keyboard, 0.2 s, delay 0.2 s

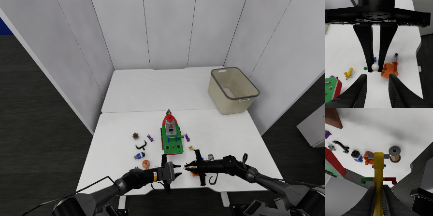R 111 775 251, -75 64 18, 11 39 -92, 9. L 60 745 228, 83 48 29, 11 37 -92, 26. Camera 929, -2 76 65, 100 3 0

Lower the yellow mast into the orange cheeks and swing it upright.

R> x9 L> d3 f2 w1
